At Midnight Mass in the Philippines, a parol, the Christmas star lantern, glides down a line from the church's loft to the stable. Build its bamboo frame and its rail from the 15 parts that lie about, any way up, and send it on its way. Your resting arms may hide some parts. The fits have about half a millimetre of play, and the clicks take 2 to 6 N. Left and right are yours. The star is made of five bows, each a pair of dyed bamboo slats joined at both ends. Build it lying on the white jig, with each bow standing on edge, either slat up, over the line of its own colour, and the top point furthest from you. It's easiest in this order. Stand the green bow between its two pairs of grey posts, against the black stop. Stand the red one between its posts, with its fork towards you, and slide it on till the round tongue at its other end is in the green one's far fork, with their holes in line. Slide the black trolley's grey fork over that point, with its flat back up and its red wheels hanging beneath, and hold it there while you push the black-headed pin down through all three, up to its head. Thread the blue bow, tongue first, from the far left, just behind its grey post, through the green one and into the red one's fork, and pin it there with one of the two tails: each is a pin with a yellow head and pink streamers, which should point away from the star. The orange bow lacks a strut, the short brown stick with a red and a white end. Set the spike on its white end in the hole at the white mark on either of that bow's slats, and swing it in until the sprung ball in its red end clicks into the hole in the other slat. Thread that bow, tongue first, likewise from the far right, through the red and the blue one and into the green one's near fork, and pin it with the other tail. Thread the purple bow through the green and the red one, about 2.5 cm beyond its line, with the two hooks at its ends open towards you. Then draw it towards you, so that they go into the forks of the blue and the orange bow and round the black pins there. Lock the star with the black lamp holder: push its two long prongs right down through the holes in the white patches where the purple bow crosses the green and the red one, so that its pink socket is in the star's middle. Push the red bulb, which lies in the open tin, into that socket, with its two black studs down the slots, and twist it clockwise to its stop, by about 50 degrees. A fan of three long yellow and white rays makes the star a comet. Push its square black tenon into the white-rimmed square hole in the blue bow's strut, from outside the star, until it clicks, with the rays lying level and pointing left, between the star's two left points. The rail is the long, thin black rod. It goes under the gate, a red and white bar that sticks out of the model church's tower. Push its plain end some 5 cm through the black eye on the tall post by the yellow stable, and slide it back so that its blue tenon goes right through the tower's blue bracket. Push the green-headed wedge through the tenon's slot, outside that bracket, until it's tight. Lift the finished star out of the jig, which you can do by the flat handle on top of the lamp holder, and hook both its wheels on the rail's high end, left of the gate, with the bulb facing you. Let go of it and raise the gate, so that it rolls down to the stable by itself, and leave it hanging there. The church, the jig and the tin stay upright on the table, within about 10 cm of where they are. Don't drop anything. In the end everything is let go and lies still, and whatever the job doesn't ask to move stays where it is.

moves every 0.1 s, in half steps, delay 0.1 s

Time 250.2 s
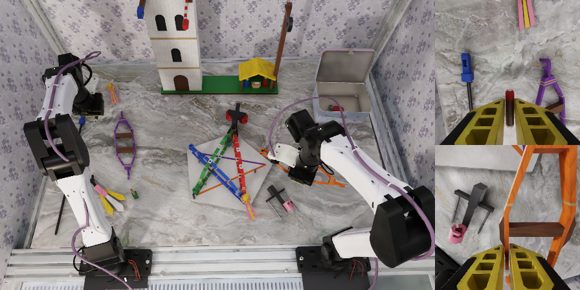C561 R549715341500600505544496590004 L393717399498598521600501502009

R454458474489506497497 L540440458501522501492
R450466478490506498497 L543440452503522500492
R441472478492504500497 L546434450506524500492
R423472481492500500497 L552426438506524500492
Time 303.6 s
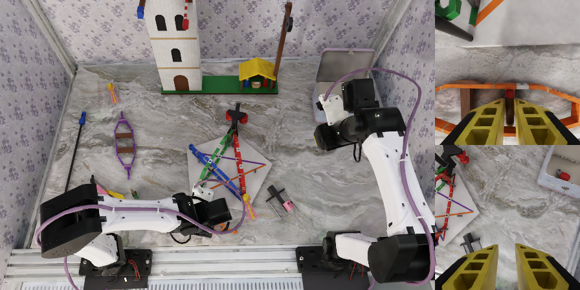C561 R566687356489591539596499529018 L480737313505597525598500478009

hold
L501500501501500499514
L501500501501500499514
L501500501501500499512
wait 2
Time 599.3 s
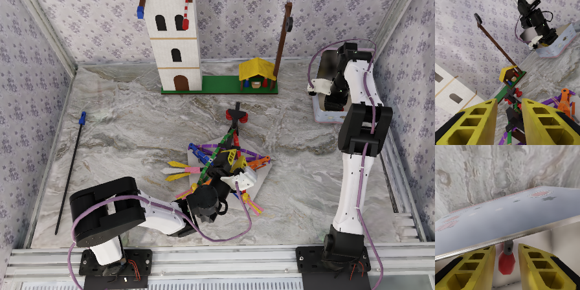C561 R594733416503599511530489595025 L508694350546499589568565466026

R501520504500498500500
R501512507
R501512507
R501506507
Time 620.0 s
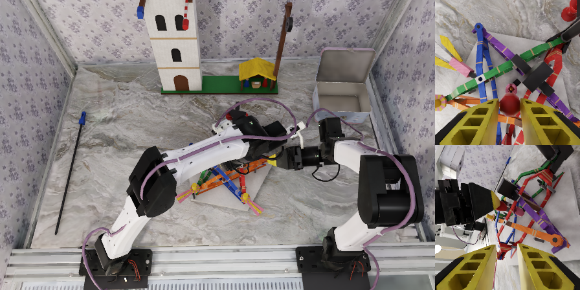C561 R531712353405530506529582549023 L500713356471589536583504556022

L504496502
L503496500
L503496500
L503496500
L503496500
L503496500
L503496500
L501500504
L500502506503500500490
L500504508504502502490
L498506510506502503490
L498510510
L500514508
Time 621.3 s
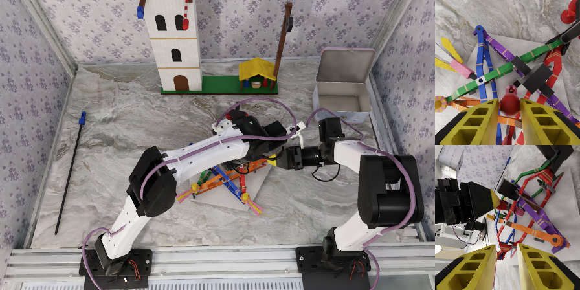C561 R531712353405530506529582549023 L500713357470588537583504556022

L500514506
L500514506
L503512506
L504510507
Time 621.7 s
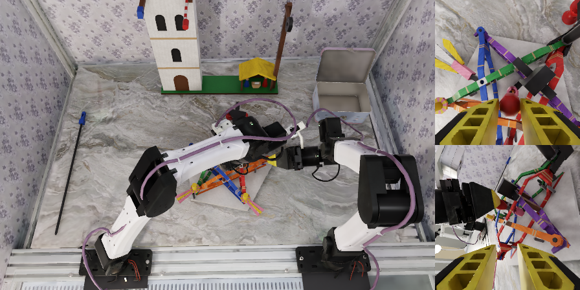C561 R531712353405530506529582549023 L499713357469588537583505556022

L504510507
L503508506
L501506504
L501502504
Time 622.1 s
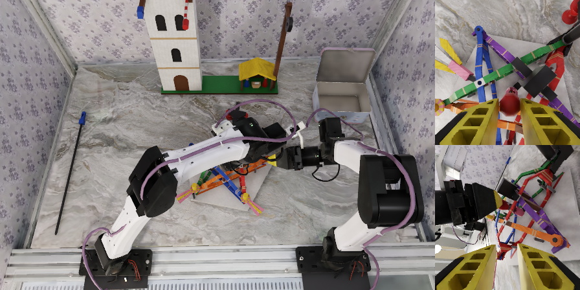C561 R531712353405530506529582549023 L499714357470587538583504556022

hold
hold
hold
hold
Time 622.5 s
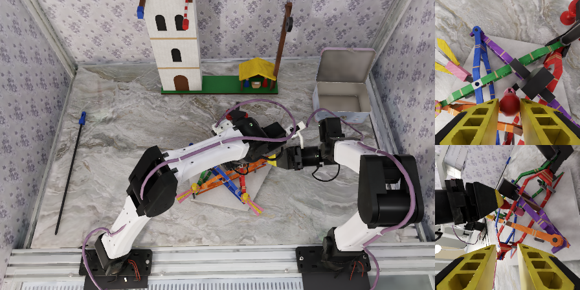C561 R531712353405530506529582549023 L500714358470587539583504556022

hold
L499502499
L499504499
L500506500499498501490
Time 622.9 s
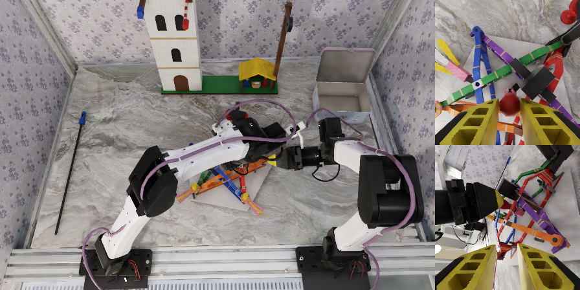C561 R531712353405530506529582549023 L499715358470587538583504555022

L501504501
L501506501
L503508500
L503510500
L503514500
L503516500
L503518500
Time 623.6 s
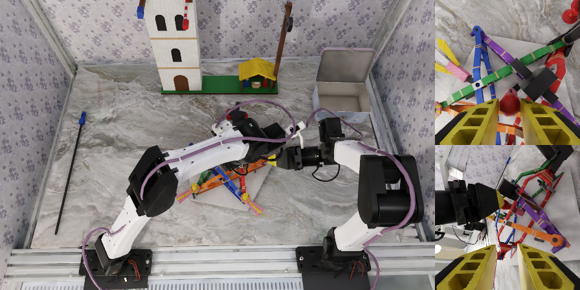C561 R531712353405530506529582549023 L499715358470587538583505555022

L503518500
L503518500
L503516500
L503516500
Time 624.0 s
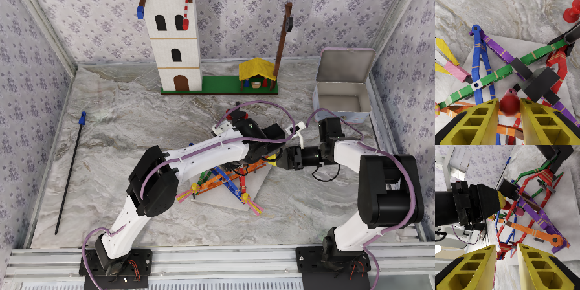C561 R531712353405530506529582549023 L499716358470587538583504555022

L503516500
L503516500
L503516500
L503516500
L503512500
L503510500
L503508500
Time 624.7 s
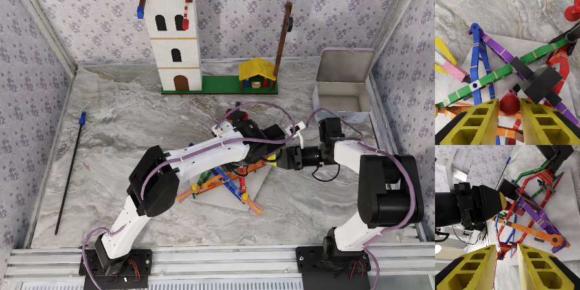C561 R531712353405530506529582549023 L499717358470587538583505555022

L501506501
hold
hold
hold
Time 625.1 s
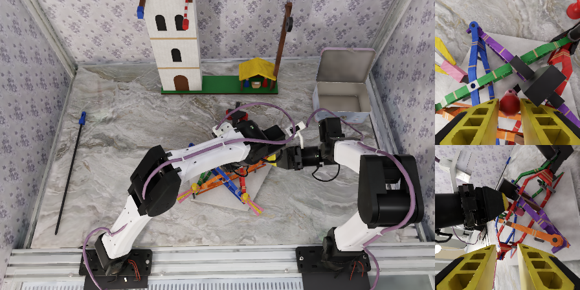C561 R531712353405530506529582549023 L499718358469587538583505556022

hold
L501508499
L502518496497500500490
L502524493
L502526490494500500490
L502524490494500500490
L500522492493500501490
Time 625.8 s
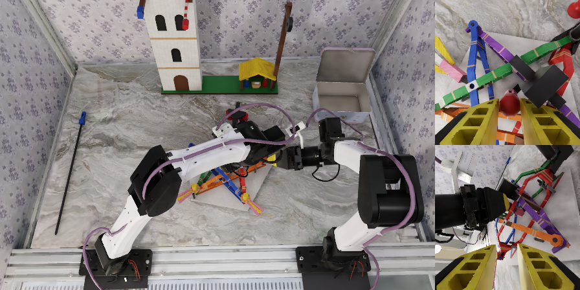C561 R531712353405530506529582549023 L499719358469587538583505556022

L499524490493514501490
L499524490493528501490
L498524489491540502490
L500524492490548504490
L500524492490552507490
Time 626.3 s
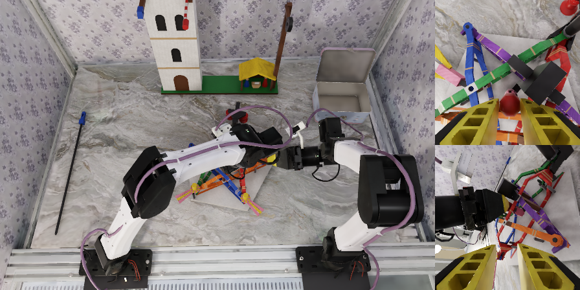C561 R531712353405530506529582549023 L499719358476587542589503545022

L500524492490554507490
L499526490490556507490
L499526490488556508490
L498526489488556508490
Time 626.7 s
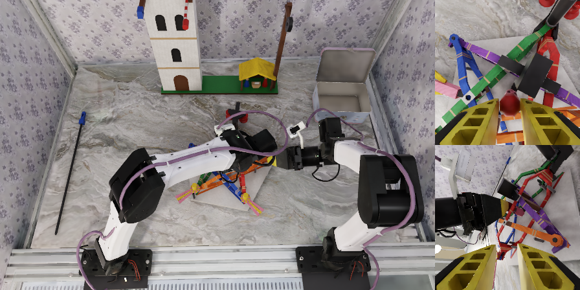C561 R531712353405530506529582549023 L499719358485586548597503524022

L498526489488556508490
L495526488487556507490
L495528488486556508490
L493528487486558508490
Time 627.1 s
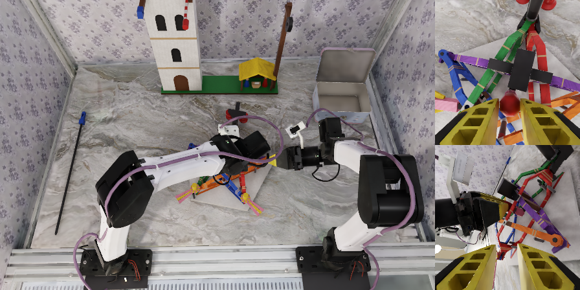C561 R531712353405530506529582549023 L500719358496586551600505501022

L493528487486558508490
L492528486486558508490
L493528487487558509490
L496516493493544507490
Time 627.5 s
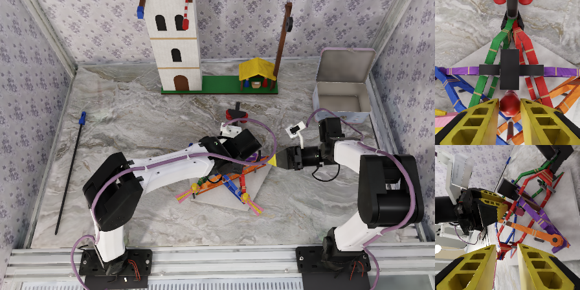C561 R531712353405530506529582549023 L500719358507586550597505477022

L501502499499530501490
L501502499499520501490
L501504499499516501490
L501504499499516501490
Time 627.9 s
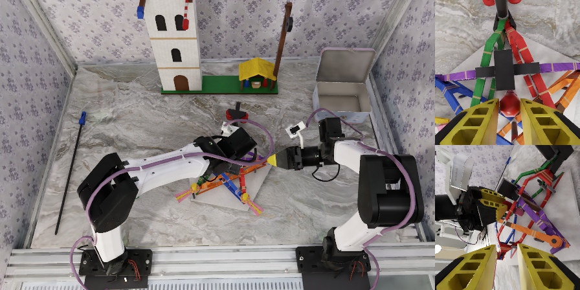C561 R531712353405530506529582549023 L500719358510587549596505472022

L501504499499516501490
L501504499499516501490
L501504499499516501490
L501504499499516501490
L501504499499516501490
L501504499499516501490
L501504499499514501490
L501504499499514501490
L501504499499514501490
L501504499499514501490
L501504499499514501490
L501504499499514501490
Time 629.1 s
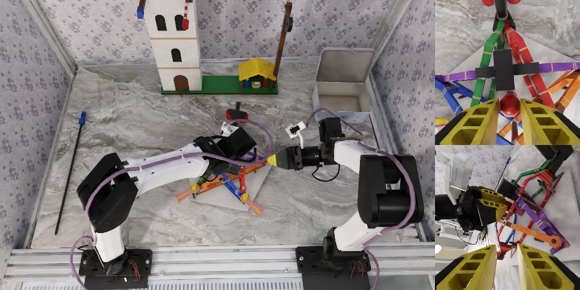C561 R531712353405530506529582549023 L500719358510587549595505471022

L501504499499514501490
L501504499499514501490
L501504499499514501490
L501504499499514501518
L501502499499512501518
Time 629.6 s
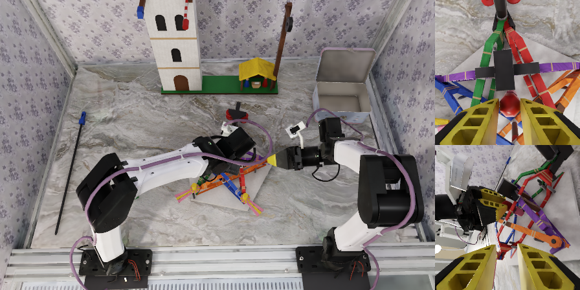C561 R531712353405530506529582549023 L500719358511587549595505470023

L499486487499512501516
L504460478499508499500
L471440475496510504500
L440420473494512511500
